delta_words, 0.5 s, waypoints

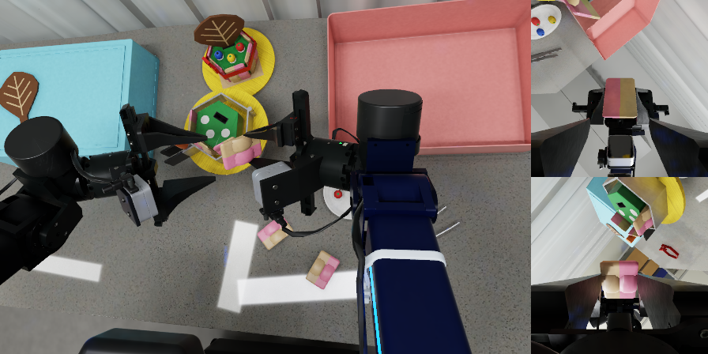R -118 492 109, -92 29 26, -2 63 -78, 39. L -184 469 91, 96 23 16, 3 -64 77, 59. Camera 726, -20 97 14, 98 21 0

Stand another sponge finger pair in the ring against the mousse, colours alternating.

R right 0 close 39 L right 28 down 7 away 6 tipaway 0 open 1
